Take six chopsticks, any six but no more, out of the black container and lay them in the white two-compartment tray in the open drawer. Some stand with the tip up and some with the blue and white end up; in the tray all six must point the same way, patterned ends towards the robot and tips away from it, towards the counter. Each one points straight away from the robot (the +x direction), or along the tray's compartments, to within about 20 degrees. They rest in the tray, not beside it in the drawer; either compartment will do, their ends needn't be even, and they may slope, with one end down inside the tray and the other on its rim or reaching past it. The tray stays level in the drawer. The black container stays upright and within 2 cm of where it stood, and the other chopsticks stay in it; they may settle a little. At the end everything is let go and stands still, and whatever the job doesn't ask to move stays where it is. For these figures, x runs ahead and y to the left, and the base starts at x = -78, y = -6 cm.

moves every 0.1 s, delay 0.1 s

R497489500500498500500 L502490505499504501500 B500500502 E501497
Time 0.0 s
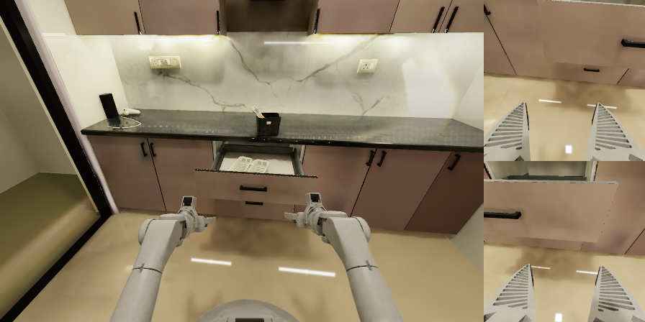C531 R564663407501565576600500499119e553603261 L453667403502567574600498499119e438603260 E500530

R494478500499496500500 L504481509499509502500
R490461501499494500500 L505472520499516506500
R488450501499492500500 L507471525498522509500
R487443502500491499500 L504464530497526517460
R487441502499491499500 L501457533498528523460
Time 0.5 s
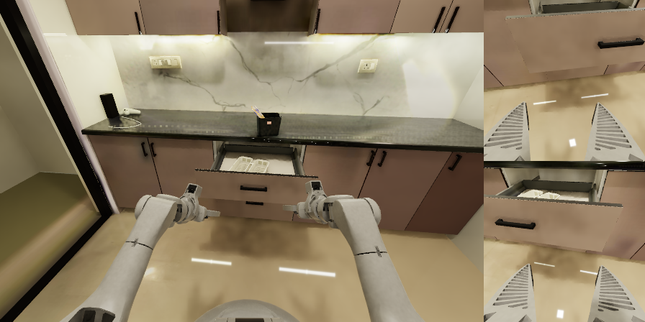C531 R560648406494567574600500508119e557603265 L460659409516571569595507471109e427595273 E500530

R487440502502490500500 L494448535500526529460
R493461503500494499500 L487462525502513519460
R495464500497495498500e576475532 L490458525503513519460
R497452499495494496500e583461543 L501457517502520528476
R497433498496491496500e586446551 L497438525505522532491
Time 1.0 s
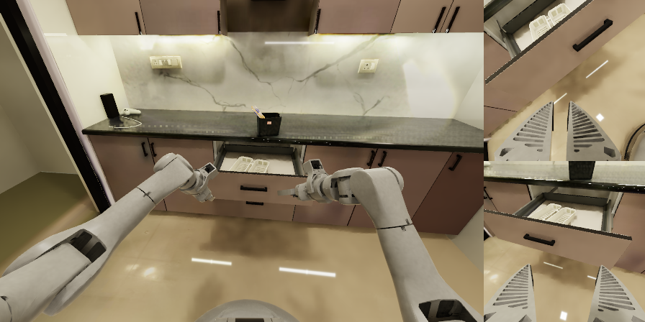C531 R551628407483566573598502521119e572598275 L464644417512579560566539436023e416571297 E500530

R497419497496489496500e584434555 L494430523508521533500
R498408497496488496500e578423557 L495427519510521533500
R500402498496488496500e569415556 L496427512510521532500
R502398499497489496500e559409552 L496425508511521532500
R505400503499490496500e548409544 L494423501512523530500
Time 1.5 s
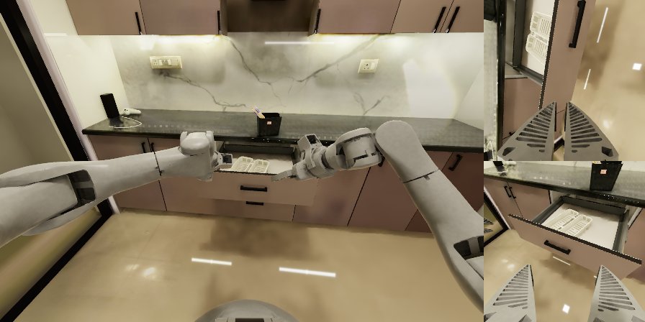C531 R542606405472570566593502537119e593580291 L463618422491573568503568427017e414541311 E500530

R506406507500492497500e535414535 L493423494512525528500e471449487
R510426513503497498500 L487427485511526524500e454455469
R501451508503497500500 L483434476508527520500
R499477503e510475503 L477441473504523511500
R502490502e511482498 L475447473501520505500
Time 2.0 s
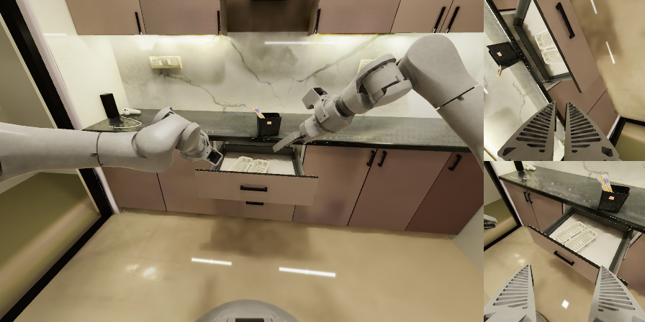C531 R541576405466572560587500549119e606552304 L460586414499558582444567451017e398519301 E500530

R504493503 L479458480499513502500
R502496502 L484464487499507500500
Re506492498 L493478494500503499500
Re505492498 L497490499
R502494502
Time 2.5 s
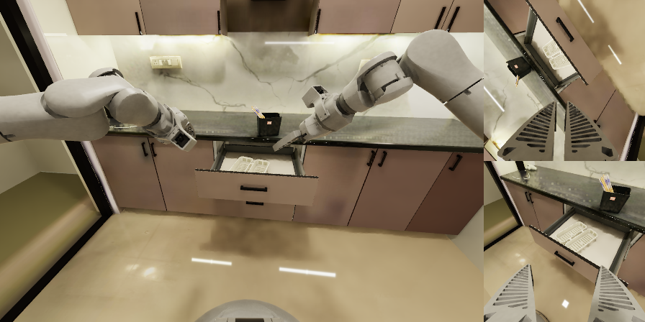C531 R541575406466572561587500549119e609548303 L453570407511558580435566461017e384511279 E500530

hold
R499502499
R499502499
hold
hold
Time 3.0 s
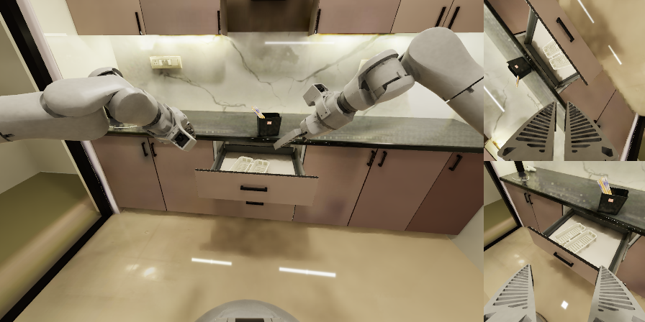C531 R542574406466572561587500549119e609547303 L454570407511558580435566462017e384511279 E500530

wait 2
B505499499
B509498499
B514496498
B518495498
B520494497
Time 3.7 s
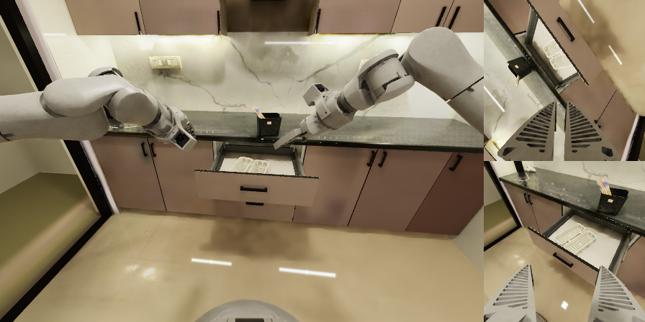C531 R542574406466571561587500548119e610547303 L454570407512558580435566462017e384511280 E500530

B520494497
B521494497
B520494498
B521494498
B521494498
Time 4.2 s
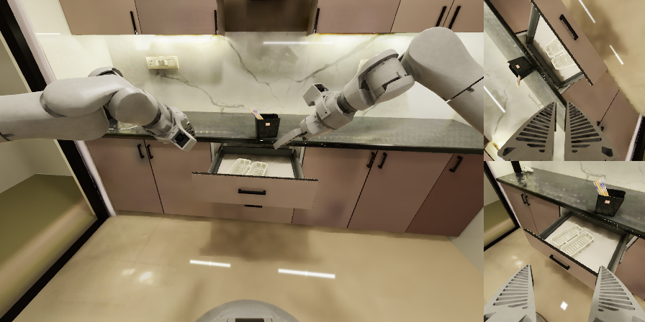C531 R541573412467571562588500547119e607545307 L453568415513558580434566463017e381509289 E500530

B521494497
B521494497
B520494497
B520494498
B520494498
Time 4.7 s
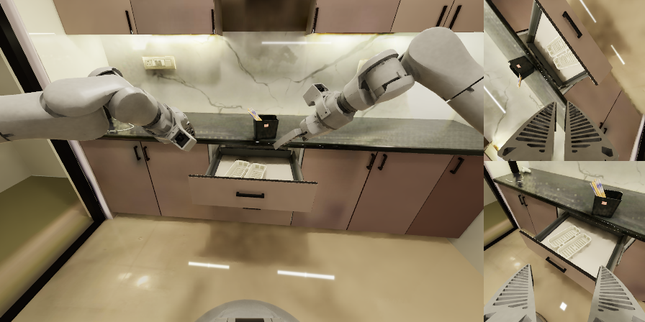C530 R542575409466571561587500548119e610547306 L455570410512558580435566462017e385512283 E500530

B520494498
B521494497
B521494497
B521494497
B521494498
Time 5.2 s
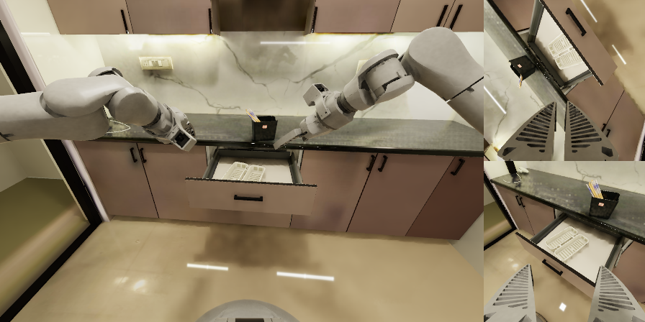C530 R543573410467571562588500548119e610545306 L455568411512558580435566462017e384509284 E500530

B520494498
B520494498
B520494497
B520494497
B521494497
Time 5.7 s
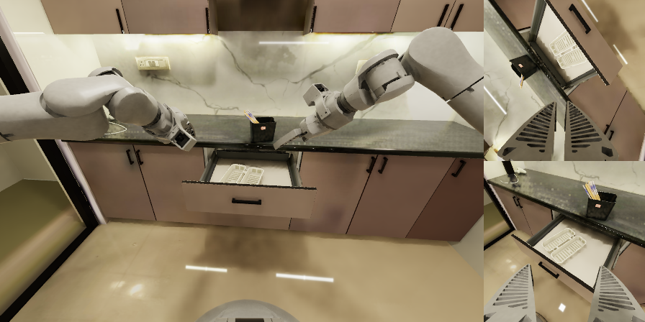C530 R544571411466571561588500548119e611544307 L456567412512558580435566462017e386508285 E500530

B521494497
B521494498
B521493498
B521493498
B521493497
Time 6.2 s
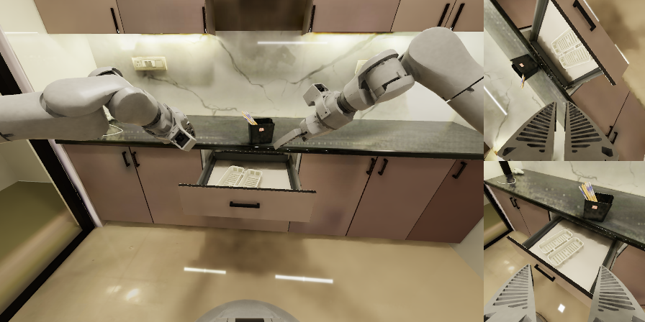C530 R541574415466571561588500548119e609547311 L453570416512558580435566462017e383511289 E500530

B521494497
B521494497
B520494498
B520494498
B520494497
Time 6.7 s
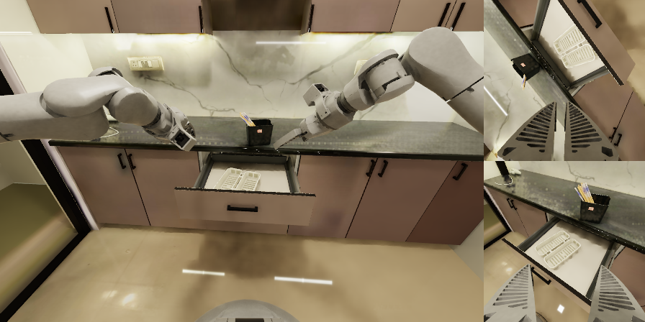C530 R539574410466571561588500548119e607547307 L451570411512558580435566462017e381511284 E500530

B520494497
B521494498
B521494498
B521494497
B521494497
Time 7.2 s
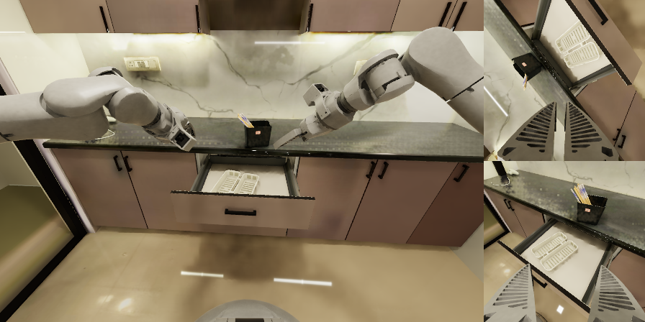C530 R542573409467571562588500547119e609545304 L454568411513558580435566463017e383509285 E500530

B521494497
B521494498
B520494498
B520494498
B520494497
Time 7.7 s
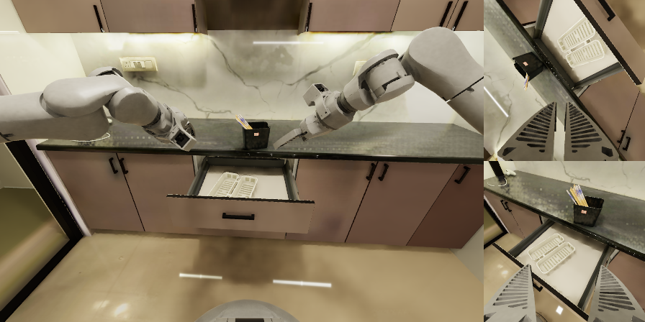C530 R540574410467571562588500547119e607547305 L452570411513558580435566462017e381511285 E500530

B520494497
B521494497
B521494497
B521494498
B521494498
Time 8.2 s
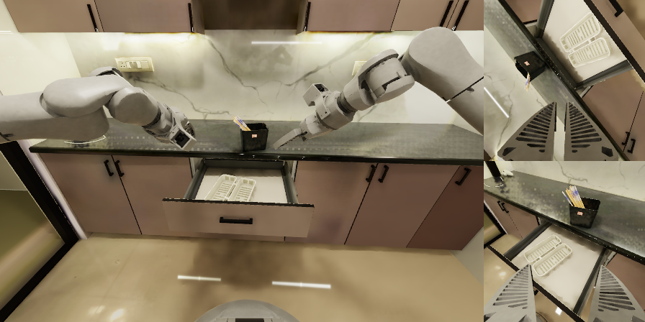C530 R543572410467571562588500547119e609545306 L455568413513558580435566463017e383509286 E500530

B521494498
B521494497
B521494497
B521494497
B520494498
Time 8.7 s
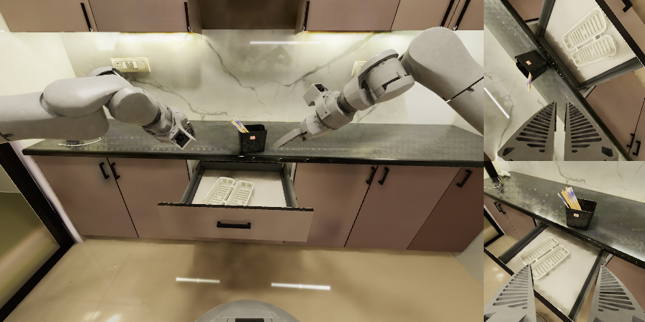C531 R542576410467571562588500547119e609548305 L454571412513558580435566462017e383512285 E500530

B520494498
B520494497
B520494497
B521493497
B521493498
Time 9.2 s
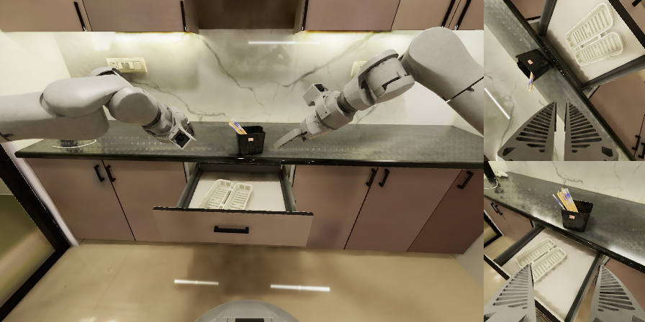C530 R541574407467571561588500548119e608547303 L453570408512558580435566462017e382511281 E500530

B521494498
B521494498
B521494497
B521494497
B520494497
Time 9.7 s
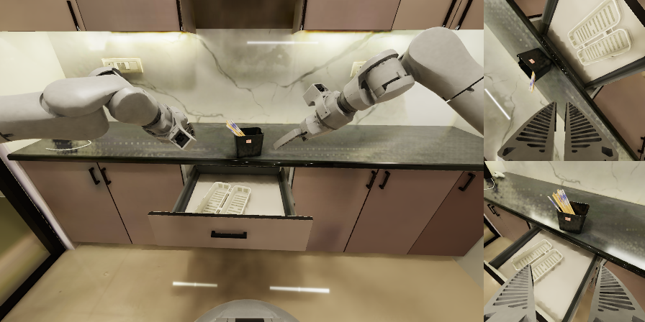C530 R542574410467571562588500547119e609546306 L454569412513558580435566463017e383510285 E500530

B520494498
B520494498
B521494497
B521494497
B521494497
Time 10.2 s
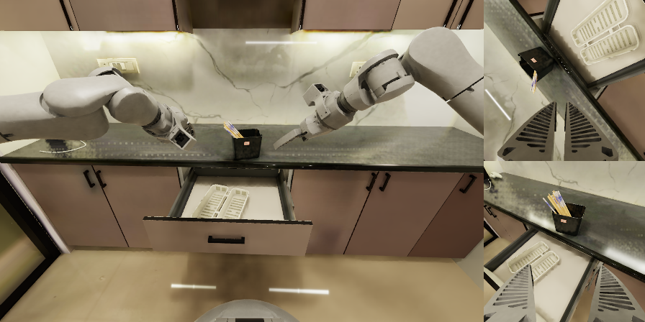C530 R547575406467571562588500547119e614547302 L460570408513558580435566463017e388512282 E500530

B521494498
B521494498
B521494497
B520494497
B520494497
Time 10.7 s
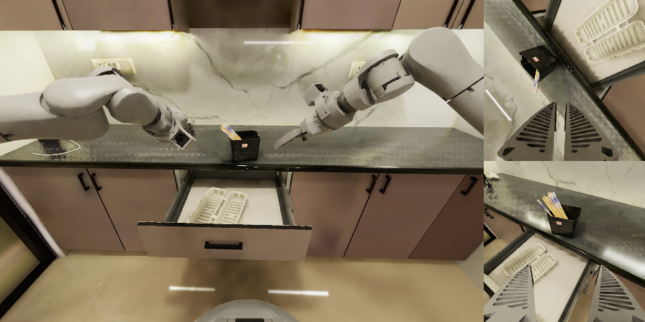C530 R542572410466571561588500548119e609545307 L454568412512558580435566462017e384509284 E500530

B520494498
B520494498
B521494497
B521494497
B521494497
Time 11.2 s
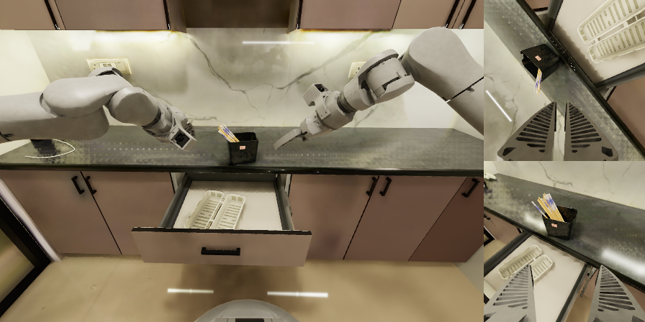C529 R543570411467571562588500547119e610543307 L455566413513558580435566462017e384507286 E500530

B521494498
B521494498
B521494498
B521494497
B521494497
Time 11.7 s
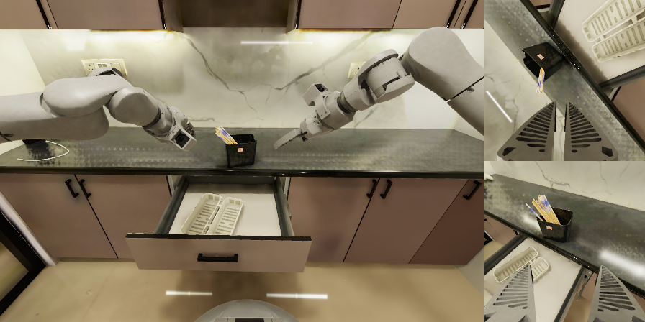C531 R543577410467571562588500547119e610550305 L455573412513558580435566463017e384514285 E500530

B520494497
B520494498
B520494498
B520494498
B521494497
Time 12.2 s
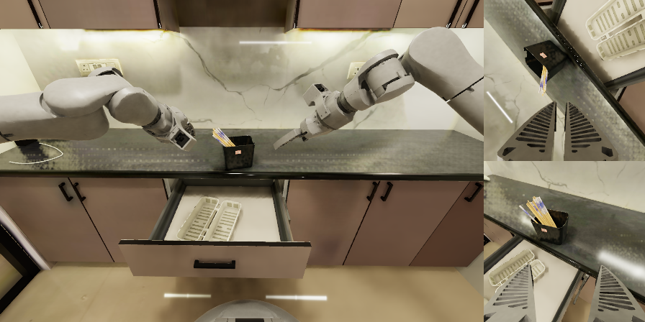C530 R543571410467571562588500547119e610544305 L456567412513558580435566463017e384508285 E500530

B521494497
B521494497
B521494498
B521494498
B521494497
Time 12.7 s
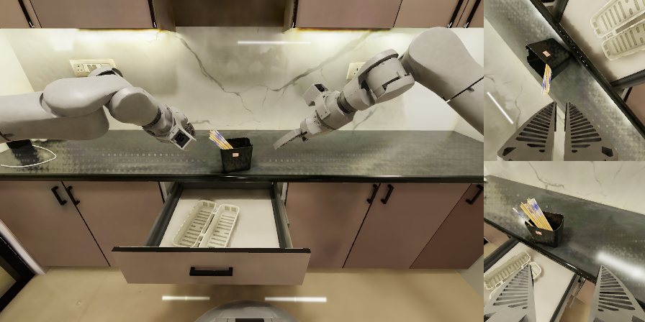C529 R539571406467571562588500548119e606544301 L451567407512558580435566462017e380508281 E500530

B521494497
B521494497
B520494498
B520494498
B516495498
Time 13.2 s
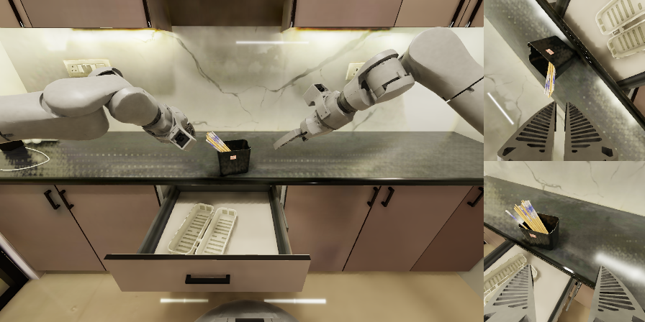C530 R543573411467571562588500547119e610545306 L455568413513558580435566463017e384509286 E500530

B511496499
B507497499
hold
hold
hold
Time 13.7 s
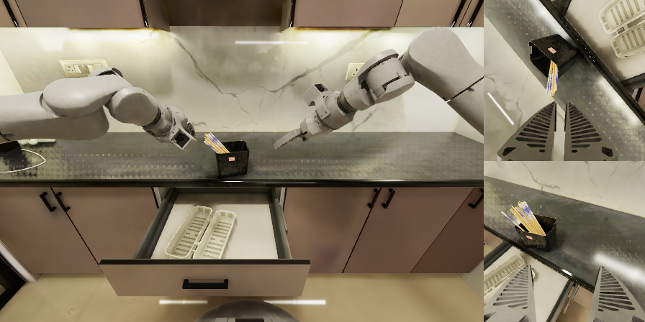C530 R543574411466571561587500549119e611547307 L455570411511558580435566461017e386511283 E500530

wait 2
L502504502504499501500
L505508505509498502500
L512517506515497504500
L516521507519496505500
L521529507522495505500
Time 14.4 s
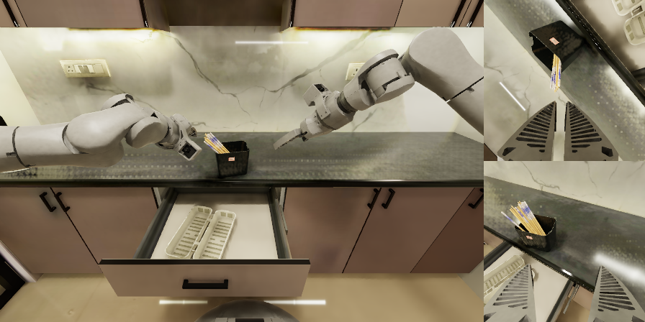C530 R543574411466571561587500549119e611547307 L456571415505543590433568471017e389518289 E500530

L523533509524494506500
L523534510523495505500e550569547
L525533510522496504500e552573533
L517532512512497503500
L510523517505498501500
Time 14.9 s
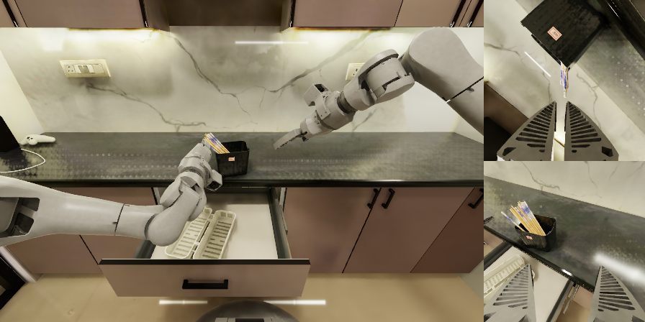C530 R543574411466571561587500549119e611547307 L463581421493504600428569492017e407544309 E500530

L506506511e509517500
L503504502e500510496
L502507497
L501503498
L501501499
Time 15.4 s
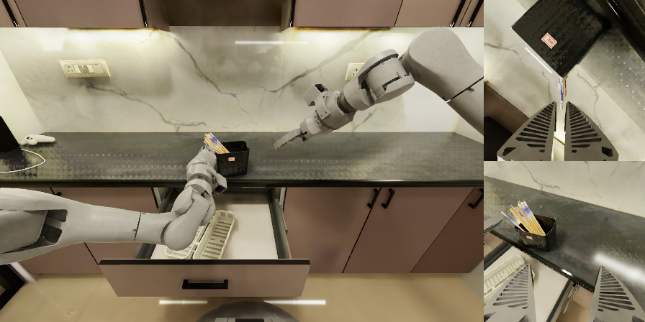C530 R543574411466571561587500549119e611547307 L465584425491500600428569494017e413552311 E500530

L502501499
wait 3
L500500506
L498499513
L496499518
L497497518e498504497
L498498511500501500483e497505495
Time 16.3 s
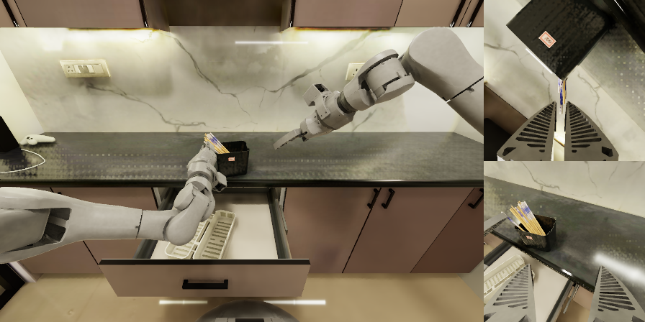C530 R543574411466571561587500549119e611547307 L465583430492499600427569495017e413552311 E500530

L498509501498501500483
L497505499
L498502500
L498502500
L498502500
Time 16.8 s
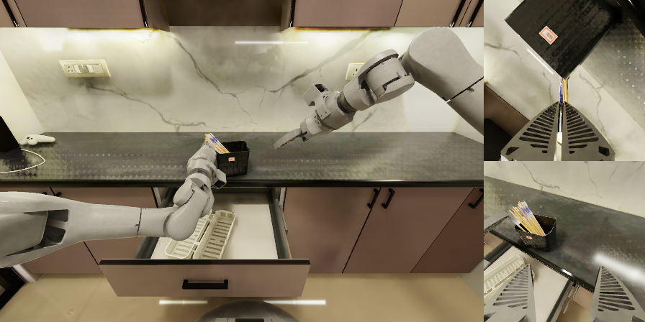C530 R543574411466571561587500549119e611547307 L465584432493500600427569495004e412553310 E500530

hold
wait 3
L493490499
L485480498
L477467498
L473461499
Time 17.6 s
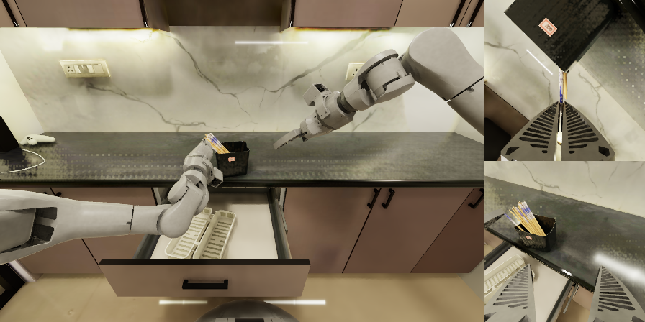C530 R543574411466571561587500549119e611547307 L461580431494501600428569495004e408549308 E500530

L475454499
L478450499
L490443500e483476488
L500438501e490478493
L513455498496505503496
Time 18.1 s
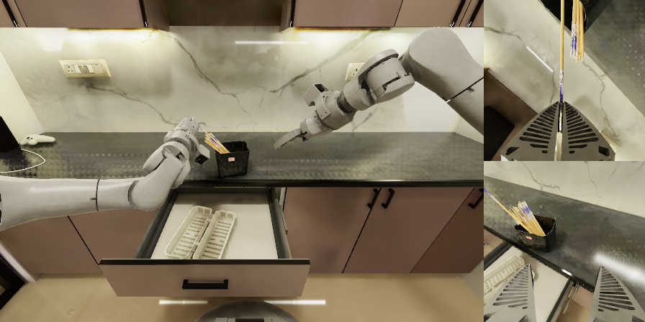C530 R543574411466571561587500549119e611547307 L453557430493501600428569494004e397536301 E500530

L519468496492511504496
L520492488486516501496
L519515481481518499496
L518531473476515494496
L518538468472511490496
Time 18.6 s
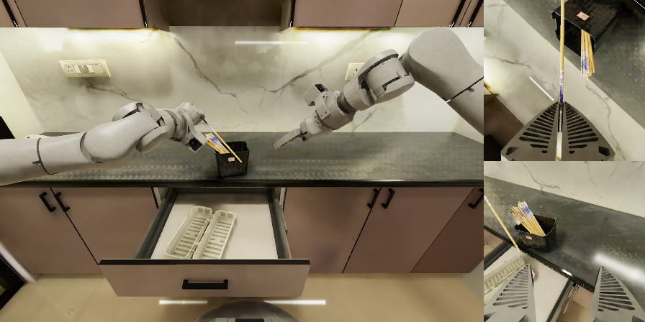C530 R543574411466571561587500549119e611547307 L464558424517528595427568493004e388522290 E500530

L519540464471506485496
L518542462470501481496
L515544462469495480496
L513544461469491480496
L510541462470487480496e500510502
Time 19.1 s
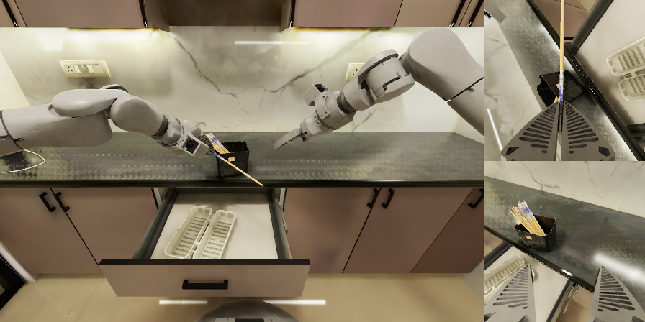C530 R543574411466571561587500549119e611547307 L474583404537565566451574454004e386517284 E500530

L506542462470484480496e500512500
L502551460469480481496
L499544463471478483496
L495538466473476485496
L491538466474474486496
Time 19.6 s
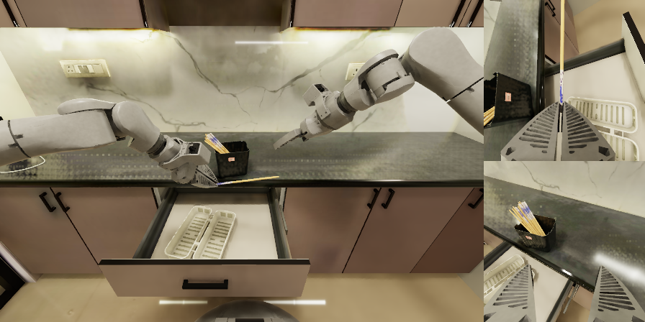C530 R543574411466571561587500549119e611547307 L478604383546579540498547412004e386521284 E500530

L486537469475471489496
L481538470474470492496
L478535473476470496496
L475533477478471498496e502513504
L473531481481473502496e504515508
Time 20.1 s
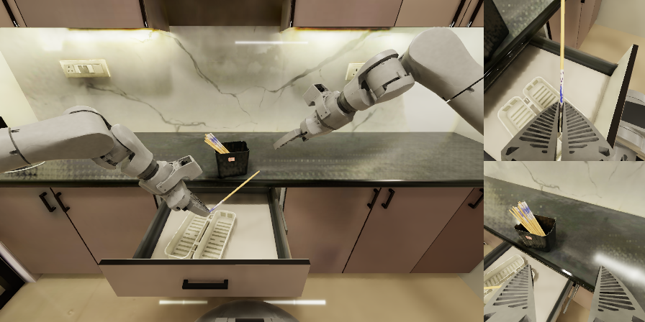C530 R543574411466571561587500549119e611547307 L471620368544585528551502414004e386524284 E500530

L471537480480474505496
L472531486483476507496
L472527493485477508496
L469530496486478511496
L467530502487479514496
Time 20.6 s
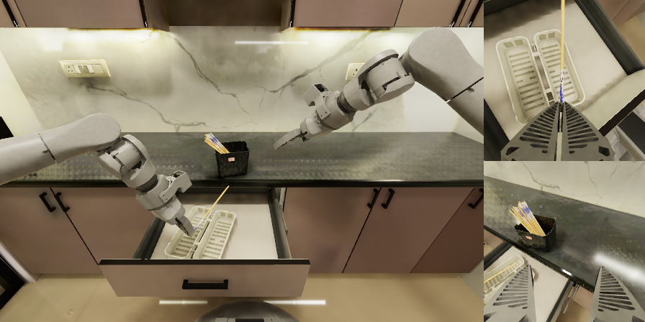C530 R543574411466571561587500549119e611547307 L457637359524596515584487448004e390530292 E500530

L470533511489481515496e529494540
L473537519491484515496e537495543
L484526526497490510496
L495523520499496505496
L498516508
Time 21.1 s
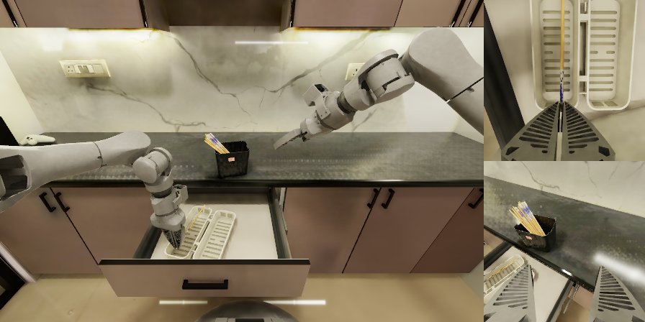C530 R543574411466571561587500549119e611547307 L444655363500600501597500475004e403531308 E500530

L500507500e505498504
Le501495501
L500496506
L500498505
L500499504
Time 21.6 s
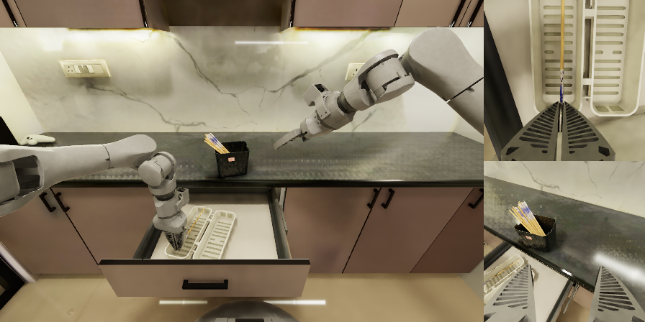C530 R543574411466571561587500549119e611547307 L444658363499600499597501475004e406532311 E500530

L499499502
hold
hold
hold
hold
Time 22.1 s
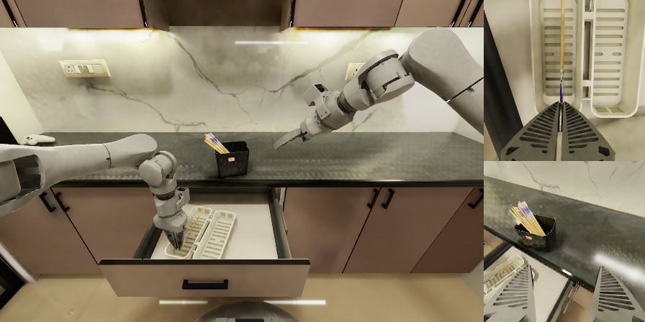C530 R543574411466571561587500549119e611547307 L444658364499600500597501475004e406532311 E500530

hold
L500507499
L500514499
L501518498500499499496
L502518499e504501502
L502518498e505500504
L503513504
